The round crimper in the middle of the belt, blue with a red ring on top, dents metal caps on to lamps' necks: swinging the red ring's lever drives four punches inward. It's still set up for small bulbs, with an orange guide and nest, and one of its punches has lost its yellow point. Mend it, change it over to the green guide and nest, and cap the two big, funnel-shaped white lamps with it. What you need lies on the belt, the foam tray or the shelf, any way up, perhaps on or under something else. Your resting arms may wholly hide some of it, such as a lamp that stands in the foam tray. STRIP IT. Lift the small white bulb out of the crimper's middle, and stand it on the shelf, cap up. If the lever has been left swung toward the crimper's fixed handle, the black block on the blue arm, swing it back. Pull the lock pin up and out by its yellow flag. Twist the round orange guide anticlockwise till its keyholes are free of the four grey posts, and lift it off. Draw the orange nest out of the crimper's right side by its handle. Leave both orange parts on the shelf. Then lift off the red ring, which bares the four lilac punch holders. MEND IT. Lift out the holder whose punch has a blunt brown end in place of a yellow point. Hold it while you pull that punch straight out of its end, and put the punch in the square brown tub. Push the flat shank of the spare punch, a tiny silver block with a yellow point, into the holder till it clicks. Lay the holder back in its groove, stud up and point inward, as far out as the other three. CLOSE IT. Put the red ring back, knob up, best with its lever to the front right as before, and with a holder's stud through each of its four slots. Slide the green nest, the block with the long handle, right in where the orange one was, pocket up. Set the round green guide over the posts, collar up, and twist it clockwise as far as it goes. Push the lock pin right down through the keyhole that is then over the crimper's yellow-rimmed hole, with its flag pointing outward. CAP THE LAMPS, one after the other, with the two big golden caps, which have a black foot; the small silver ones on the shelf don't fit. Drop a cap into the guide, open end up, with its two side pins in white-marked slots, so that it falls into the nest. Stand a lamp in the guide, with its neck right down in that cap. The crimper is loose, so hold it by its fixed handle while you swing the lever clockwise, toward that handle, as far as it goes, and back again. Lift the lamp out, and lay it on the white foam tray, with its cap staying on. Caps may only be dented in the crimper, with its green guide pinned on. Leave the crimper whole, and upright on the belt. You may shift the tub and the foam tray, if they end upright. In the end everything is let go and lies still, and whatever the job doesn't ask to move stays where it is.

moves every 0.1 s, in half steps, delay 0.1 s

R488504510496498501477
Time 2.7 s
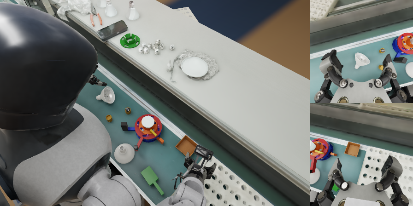C559 R554714301539558572588500452121e464703221 L427709418568559544552503415120e350697324

R477508522490496503477
R448512550480490507486
R427516572472486508500
R410514589470482507500
R406516593468482509500e592512535
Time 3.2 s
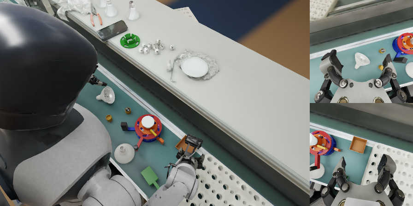C559 R542719311532572561590497457099e472703224 L427709418568559544552503415120e350697324

R405514598468482511500e672480512
R407518592464480510500
R415522582460476502500
R426528573456478501500e736350631
R425530579454482502500e680340686
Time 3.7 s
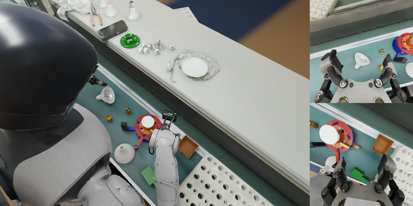C559 R516724334512589543596500472099e513692235 L427709419568559544552503415120e350697324

R423530589452482502500e618354720
R430526591452484499500e562374722
R436516591459484498500e512398707
R455502577476486497500
R458504556483490501500
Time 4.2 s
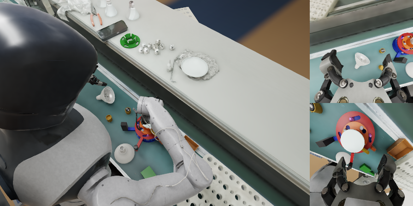C559 R496731352502599511599499485099e532668275 L427709419568559544552503415120e350697324

R467506533487494503500
R480502522493496501500
R492502509e497478521
R498500504e502482509
R507498502
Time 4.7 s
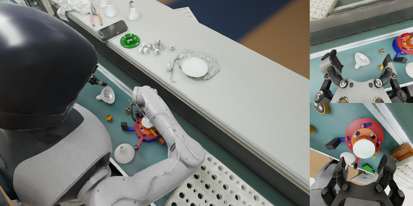C559 R490732358500600503599500489099e528664289 L427709419568559544552503415120e350697324

hold
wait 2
R503508503496500498500
R502516506492500496500
R501526504489500496500
R501534504489500496500e483482533
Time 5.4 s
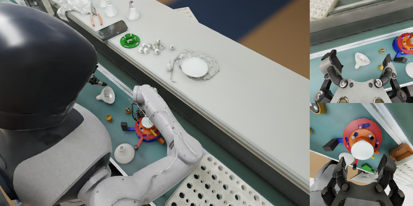C559 R491734359502600499599498489099e527663291 L427709419568559544552503415120e350697324

R498540501493500498500e489482525
R507536502
R503526497
R499520496
R499510498500500500460e499486508
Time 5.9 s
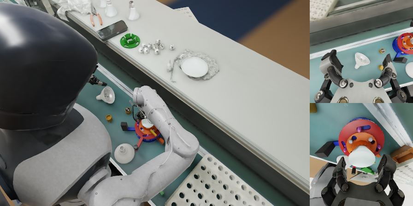C559 R492742360503600495599496489099e524661295 L427709419568559544552503415120e350697324

R499504498500500500460e501482507
R504498502499500498460
R498500501500500500460
R498500501500500500460
R500500500500498500460
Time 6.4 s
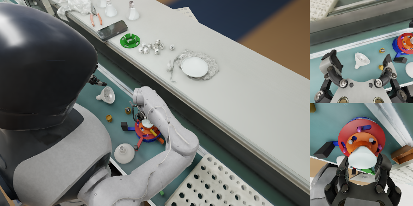C559 R491743359503600495599496489080e524660296 L427709419568559544552503415120e350697324

hold
hold
hold
hold
R500484500 L504500486503504495460
R500468500 L506500474506508492460
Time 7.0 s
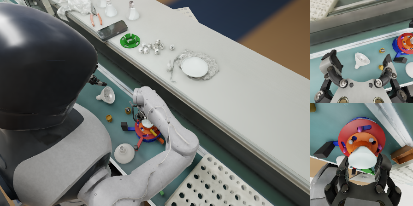C559 R491742359503600495599496489080e525659296 L427709418569558544552503415114e350696322

R498446501 L510504444511514485460
R501434502e514440507 L517502421519520476460
R501428504e514430507 L518508404518524472471
R510428505 L519508398518526472486e480446417
R501448502503500500490 L519510398518524472500e461440441
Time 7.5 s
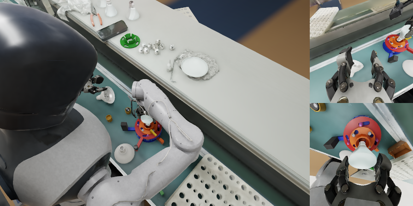C559 R491728359503600494599496489080e527649296 L432707401586535538537509408050e351690304

R496466501504500505490 L521514388518528472500
R473466496507498520490e517476480 L522512387520530470500
R455458496511496535490e527480467 L522510387520530470500e434452514
R452448499515496540490 L520510397518528475500e432462534
R443444498517496545490 L518514401515528477500
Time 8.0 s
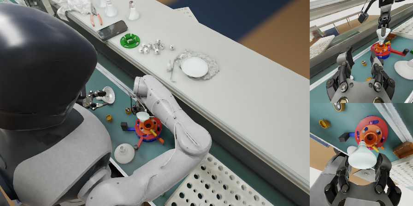C559 R484717359485599501599515492080e531644291 L438706376598503520519522404048e340679298

R438446495519494547490 L515508427513520481500
R437448493517494548490 L512506443510516487500
R441450495515496545490 L509502464505512490500
R446452495515496542490 L506502479503506495500
R456462495511496535490 L504500492
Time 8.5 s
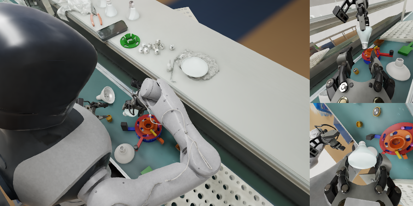C559 R468703359447584513585553503080e536652281 L441708360599488504508530405048e335677303

R465472496508498528490 L502500496
R476482497506498519490
R485488497505500512490
R493494498502500506490
R497498497
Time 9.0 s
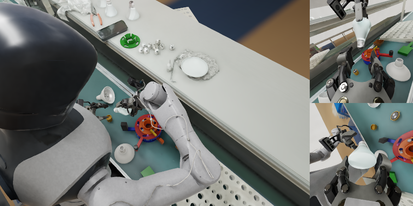C559 R461697358432571518573567509080e537657276 L441708359599488504507530405048e335678303

hold
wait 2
L515498503503502500500
L529494507
L545490507
L551488504502502499500
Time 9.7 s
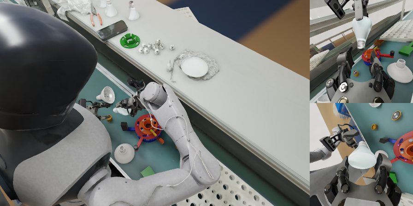C559 R461697358432571517573568509080e537657276 L445708360599488503506531405048e337679304

L540488501
L527492501
L513496500500500500460
L504498502500500500460
L501498502500500500465
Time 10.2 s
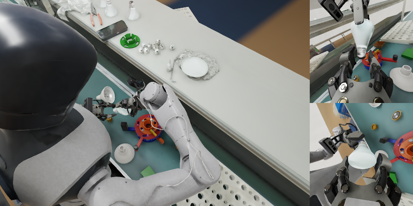C559 R461697358432571517573568509080e537657276 L452706360599488502506532405030e340683305

L500500500500500500475
L500500500500500500475
L500500500500500500475
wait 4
R498500501500500500520
R498500501500500500520
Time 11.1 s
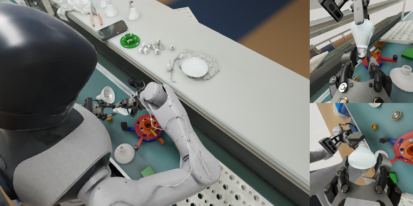C559 R461697358432571517573568509080e537657276 L452706360599488502506532405026e340683305

R500500500500500500516
hold
hold
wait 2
R509490498
R517482496
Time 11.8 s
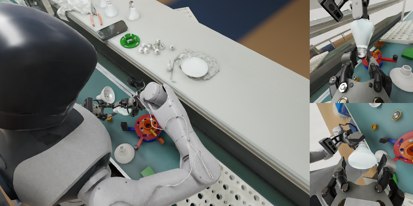C559 R461697358432571517573568509098e537657276 L452706360599488502506532405026e340683305

R529470494
R533466493
R527472495
R519482497
R510492499
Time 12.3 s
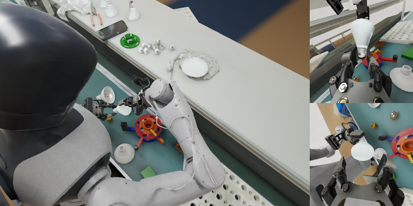C559 R467691356431571517573568509098e538654273 L452706360599488502506532405026e340683305

R504496502
hold
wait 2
R510510494506500498500
R519520489510498494500
R542546472522494489500
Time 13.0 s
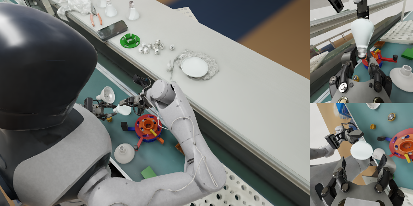C559 R469691356432571519574567511098e539654270 L452706360599488502506532405026e340683305

R560564460534492484500
R575580450537494482500
R577584445539494481500
R579586441537494482500
R579586441537492482500
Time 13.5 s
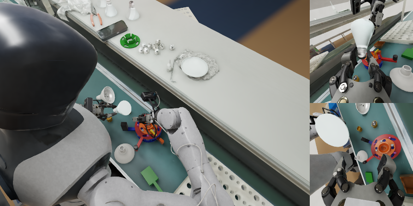C559 R485707348442571540581545538098e541657247 L452706360599488502506532405026e340683305

R579586441537492482500e473510394
R576586441537494482500e470510405
R570580446531496484500
R562574450527496485500
R550558460522496489500
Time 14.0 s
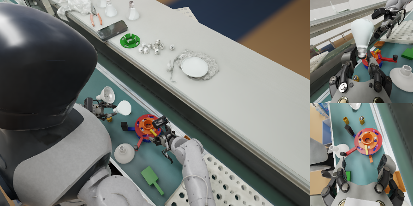C559 R504726336450562560582512556098e536659225 L452706360599488502506532405026e340683305

R538550465516498491500
R526532478512498495500
R514524483506500498500
R506512492
R500508494
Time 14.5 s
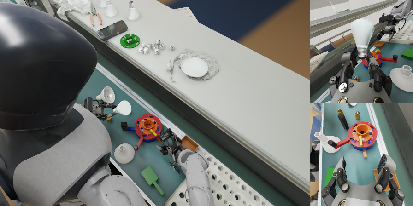C559 R512734331452557567581499559098e533659220 L452706360599488502506532405026e340683305

R500504497
R499502498
R497502497
R497502497
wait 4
L496492517
L490486532
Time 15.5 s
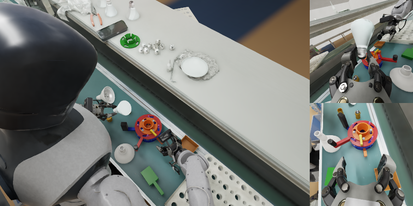C559 R512735330452557567581499558098e533659220 L452706361599488502506531405026e340684306

L477472569
L468462595
L465450613512500505490
L465444616518504509490e464502606
L477436600533510517490e450482626
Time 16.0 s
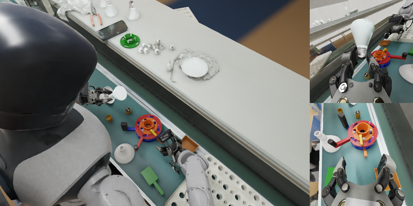C559 R512735330452557567581499558098e533659220 L445697381599490501504534406026e338686317

L489442577543514526490
L500440555548516525490
L505446543548514525490e460442607
L509452532546514527490e458424606
L508460519544518528490
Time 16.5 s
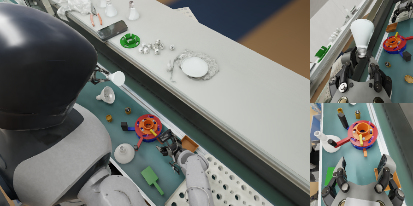C559 R512735330452557567581499558098e533659220 L444683398599513490484565425026e329678346

L508458522544518528490
L509454526546516527490e486416585
L509454526546514524490e487402581
L508462522544516528490
L509460523544516528490
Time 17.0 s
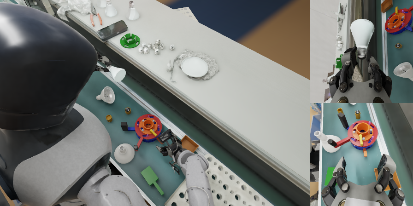C559 R512735330452557567581499558098e533659220 L445673404590542487457580459026e325658367

L511454525546516527490
L509454526545516525490
L510454528545516525490e522418547
L510454528545516525490e525420542
L509458526546516527490
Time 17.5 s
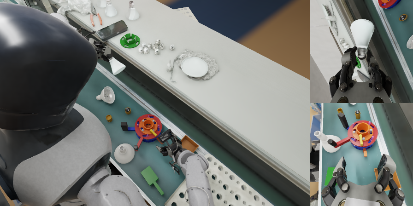C559 R512735330452557567581499558098e533659220 L447663411575566497434575499026e330639381

L509458526546514527490
L511454525545514525490
L511450525545516525490
L510452528545516525490
L513452528545516525490
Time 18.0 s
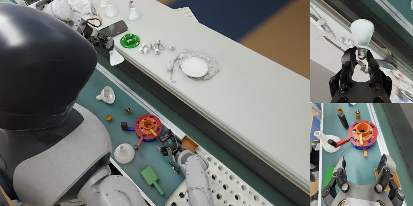C559 R512735330452557567581499558098e533659220 L449653418558579518421550536026e338622388

L513452528545516525490
L519452539543514526490
L527454548543514526490
L547458571539512522490e567408493
L563464590532510520490e584412494
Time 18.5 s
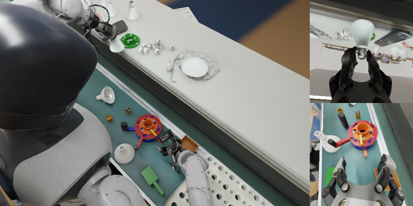C559 R512735330452557567581499558098e533659220 L454641429544579542421512560026e351605390

L571476605517504511490
L581492605505500503490
L581500605
L584500602
L576500596
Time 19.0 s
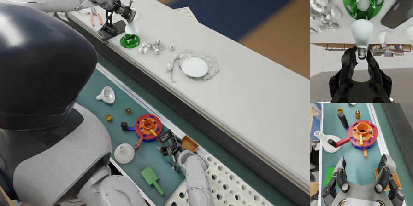C559 R512735330452557567581499558098e533659220 L474636455541577550423500564026e375593392

L569502585e619512502
L555502569e605516498
L543502558
L528504539
L519504523
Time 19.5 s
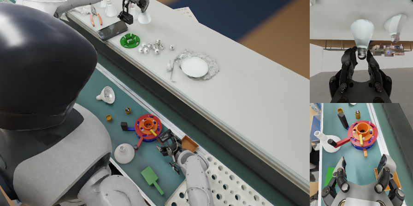C559 R512735330452557567581499558098e533659220 L488635473541577550423500563026e400596393

L511502509
L506502500
hold
hold
L504516499498500501490
L504530499
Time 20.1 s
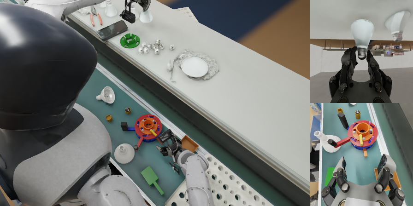C559 R512735330452557567581499558098e533659220 L490636475540577550422500563026e405599393

L503546500496500501490
L500554500494500502490
L500554500
L502548499496500501490
L500538500
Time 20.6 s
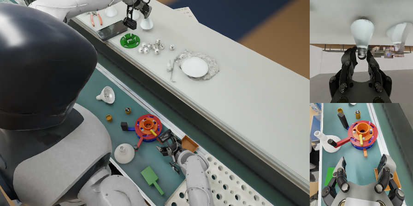C559 R512735330452557567581499558098e533659220 L490646475539579548422501563026e405602395

L501528502
L500514500
L502506499
hold
hold
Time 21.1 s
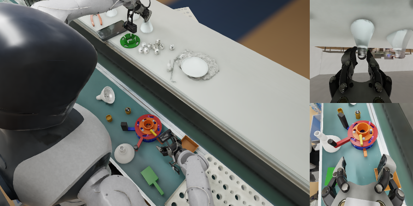C559 R512735330452557567581499558098e533659220 L490651475539579547422501563026e404603396

R494500500497494497460 L502500499500500500523
R487502498495490491460 L502500499500500500523
R472500500493480480463 L502500499500500500519
R459498498491470474482
R450494500490464472493 L494488492
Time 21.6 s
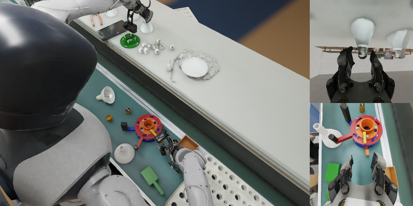C559 R508736329452566558574495567052e534659222 L490651475539579547422501563047e404603395

R450496500489464468500 L487474485
R449496501489464468500 L479460478
R448496500488464471500 L472458474499498498500
R446496501490464469500 L458472454490488495500
R446494501490462469500 L448488439484480493500
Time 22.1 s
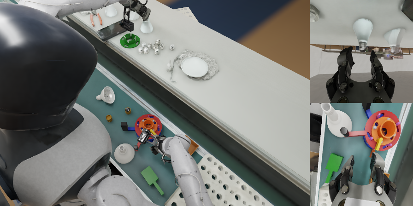C559 R497737327460585534547487587049e537661231 L486645470538580546420503560047e396598395

R445494500488462471500 L437496417478474490500
R446496501488462471500 L426498403474468488500
R445496500490462469500 L422498396473468486500
R445496500489462468500 L422498396471468485500
R448498500488464471500e500482615 L425506396471466485500e410464453
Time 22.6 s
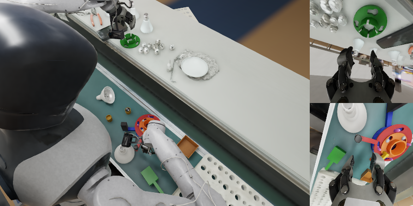C559 R485738325479597512513490599049e538664250 L467646447534586538408522531047e374594393

R451498504491466474500e494470617 L428514399471466485500e428424417
R469496503493472477500 L418538407471456488500e433430415
R474498503494478481500 L417560408467450486500e429464434
R483500501495486488500e490466563 L431594412464450486500e438494461
R487498503496490493500e494456552 L446614417463452487500e454506479
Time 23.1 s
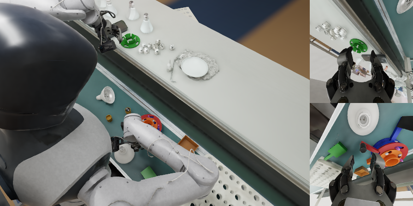C559 R475738324497600501488499599049e537661273 L453654425536589527408539495047e358587382

R502496506499494493500 L457626424464458488500
R502498506 L466620435468464490500
Re501464517 L471616438470464489500e485526513
Re501456520 L471618438470464489500e482538523
R510498505 L470622436468464490500
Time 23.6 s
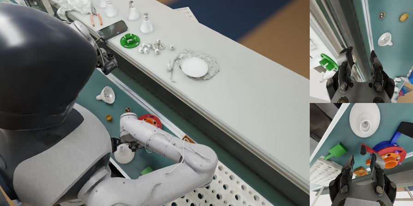C559 R474738324499600500485500599049e536654280 L445683408541590515424542450047e350592382

R505498503 L471620435467464489500
L476620428467464489500
Re500466516 L481618425465464490500
Re499462517 L490614414464464488500e486604536
R505498503 L500608411466464487500e503600537
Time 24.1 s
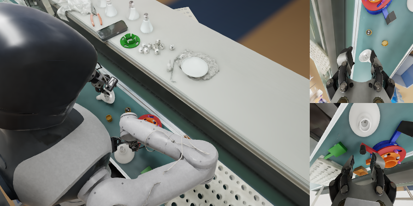C559 R474737324499600500485500599049e536650282 L441712392548587506452532418047e348608391

L511600402466464487500
L517596396465466490500
L517586399468472493500
Re499480508 L515578409474474494500
Re499480508 L513562429479480494500
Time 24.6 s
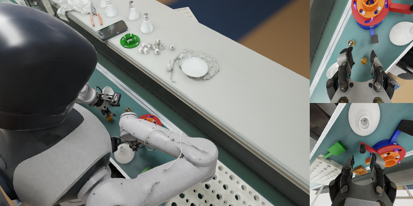C559 R475737324500600500485500599049e536647283 L447734371558581501485512402047e361627401

L508550438481484496500
L509532464489488496500e552530509
L504522473493494498500e552510509
L499510490
L499504498
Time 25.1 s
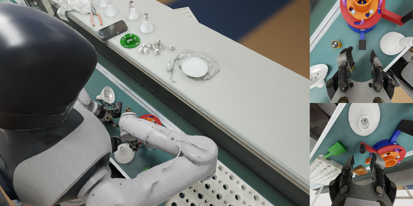C559 R475737324500600500485500599049e536646284 L449744360561579498497500400047e374637405

hold
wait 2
R500516500 L510514499
R500532500 L520526499
R497548497 L527538498
R497554497 L531544497e604508499
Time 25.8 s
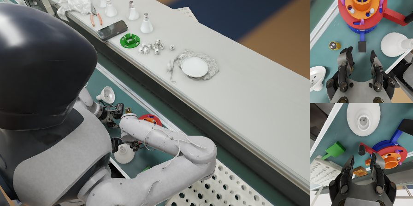C559 R475741325500600501485499599049e535647284 L452747360562579499498500400047e379639405

R498542494 L523536496
R498528494 L516522500
R497514497500500500460 L507510502500500500460
R499506498500500500460 L500504500500502500460
R499502498500500500465 L497502500500500500465
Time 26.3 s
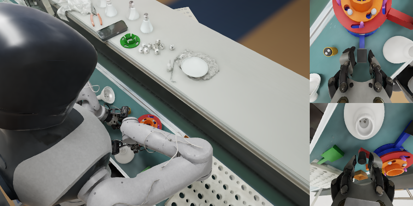C559 R475749324500600500485500599030e534652284 L457753359562579498497500400030e393641405

R499500498500500500477 L497502500500500500475
R499500498500500500477 L497502500501500502475
R499500498500500500477 L498502501500500503475
hold
L497500500
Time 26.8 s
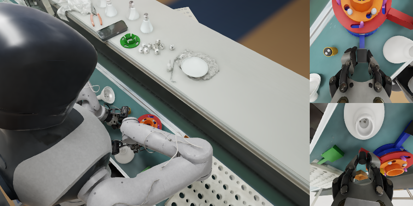C559 R475749324500600500485500599025e534652284 L457753360561579498497500400026e394641405

L497500500
L498502501
L500502500
L500500500
L498502501
hold
R515502493
R531502487 L497502503e535486494
R542500485 L495504504e542482494
R544500484 L497504505
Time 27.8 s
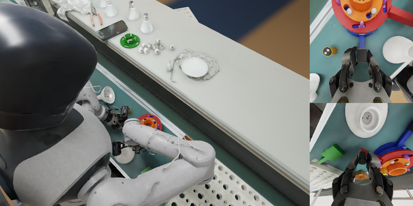C559 R478749323500600501485499599025e536652281 L457754359561579498497499400026e396640404

R545500488 L495504507
R546500490 L495504507
R546500493 L492504506e526490494
R546500493 L492506506e533488493
R530502495 L494506508
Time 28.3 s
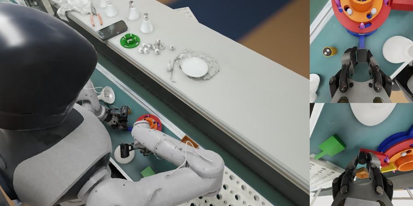C559 R488749320500600501485499599025e540649273 L457754359562579497497499400026e401638403

R516502497 L494504508
R509502498e499482508 L494504508
R509502498e499482508 L494506508e510496497
R509500498 L492506506e510498497
R509500498 L494506508
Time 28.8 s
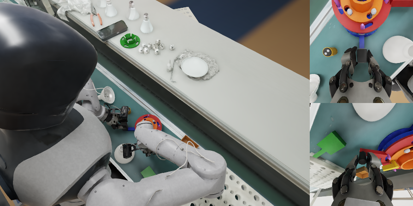C559 R490749320499600501485499599025e540647272 L457753359562579497497499400026e404636403

R507502499 L492506509
R507502499 L492506509
R507502499 L492506509
R507502499 L491506508
R506502498 L495504504
R506502498 L497502500
R501500502499500498525
R495500504500502497525 Le522494492
